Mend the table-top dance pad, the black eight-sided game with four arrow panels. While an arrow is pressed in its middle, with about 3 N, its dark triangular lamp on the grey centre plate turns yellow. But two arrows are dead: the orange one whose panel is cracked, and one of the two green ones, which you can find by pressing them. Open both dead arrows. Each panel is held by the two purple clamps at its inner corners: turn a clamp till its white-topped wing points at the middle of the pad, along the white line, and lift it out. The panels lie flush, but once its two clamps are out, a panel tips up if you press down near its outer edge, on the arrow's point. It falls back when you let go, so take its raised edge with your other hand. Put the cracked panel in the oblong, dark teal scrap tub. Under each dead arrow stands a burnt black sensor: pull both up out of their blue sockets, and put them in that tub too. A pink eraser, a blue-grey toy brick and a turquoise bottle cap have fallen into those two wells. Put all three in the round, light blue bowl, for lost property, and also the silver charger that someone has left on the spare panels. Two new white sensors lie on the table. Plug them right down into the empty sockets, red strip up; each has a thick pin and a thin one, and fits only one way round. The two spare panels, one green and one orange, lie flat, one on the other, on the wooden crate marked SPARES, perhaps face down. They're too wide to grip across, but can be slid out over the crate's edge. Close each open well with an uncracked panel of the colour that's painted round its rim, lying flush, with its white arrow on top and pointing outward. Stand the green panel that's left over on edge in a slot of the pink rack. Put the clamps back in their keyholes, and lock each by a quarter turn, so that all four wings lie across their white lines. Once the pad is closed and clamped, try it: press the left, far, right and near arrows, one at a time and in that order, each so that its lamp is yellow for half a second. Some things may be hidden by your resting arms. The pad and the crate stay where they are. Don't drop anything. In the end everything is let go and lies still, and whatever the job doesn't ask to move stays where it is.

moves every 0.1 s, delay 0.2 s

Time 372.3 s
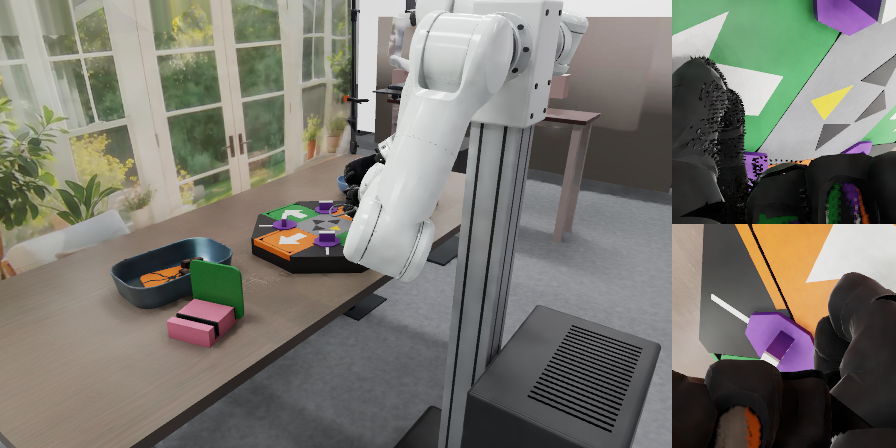C523 R515621573500600500599500486000e565498579 L519627533500600501463499593000e520577416

L500504498
L500504498
L500504498
L500504498
L500504498
L500504498
L500504498
L500504498
L500504498
L500504498
L500504498
L500504498
L500504498
R504490502500500499540 L500494498499500500540
R508480504499501499540 L500485498499500500540
R509469510499500500534 L498472495499500500533
R511463515499500500515 L493463493500499501514
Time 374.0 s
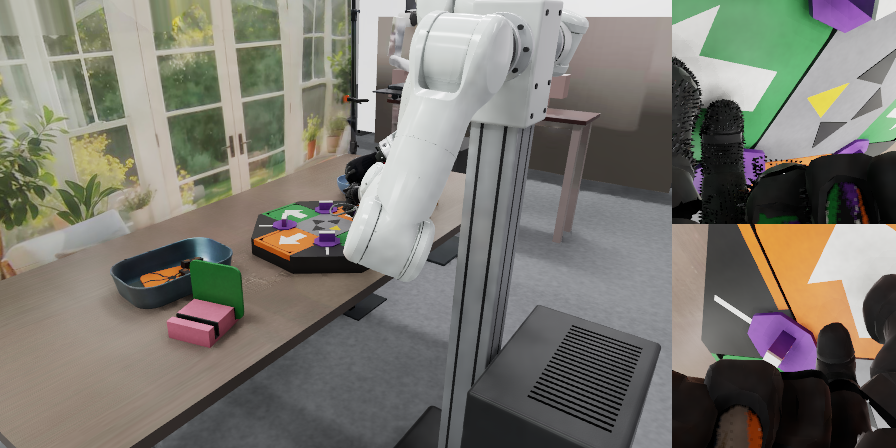C523 R516619574501600499599499486026e566495579 L519626533500600501463500593024e520577416

R506466515501500501506 L489458491501500501506
R501471512503500502500 L488459489
R500484505 L488471492
R500495502e506497502 L493484497
